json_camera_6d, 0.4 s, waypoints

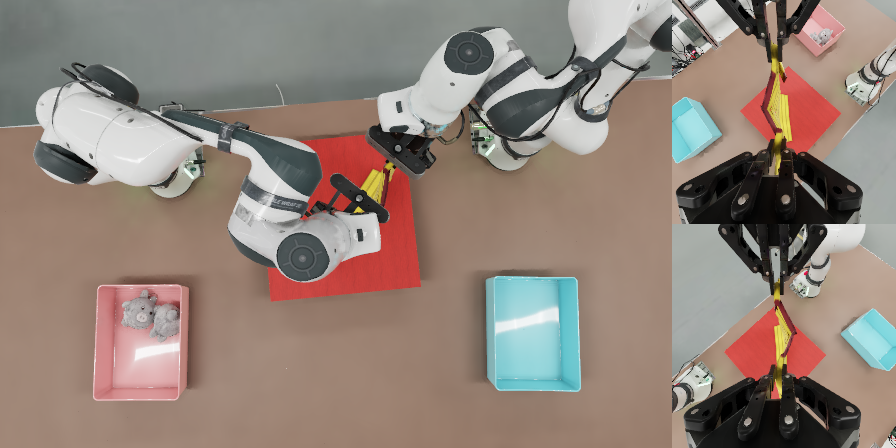R 23 -4 1000, 19 -14 97, 78 62 -7, 12. L 121 -135 1020, -20 31 93, -77 -64 5, 11. Camera 1519, 0 -9 -100
{"right": {"position": [0.023, -0.004, 1.000], "rotation": [0.591, -0.773, -0.230, 0.783, 0.618, -0.067], "gripper": 0.012}, "left": {"position": [0.121, -0.135, 1.020], "rotation": [-0.609, 0.705, -0.363, -0.768, -0.639, 0.047], "gripper": 0.011}}

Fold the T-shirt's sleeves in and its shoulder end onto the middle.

{"right": {"position": [-0.024, -0.087, 0.985], "rotation": [0.822, -0.517, -0.239, 0.515, 0.854, -0.079], "gripper": 0.000}, "left": {"position": [0.122, -0.176, 0.995], "rotation": [-0.822, 0.467, -0.325, -0.517, -0.851, 0.087], "gripper": 0.000}}
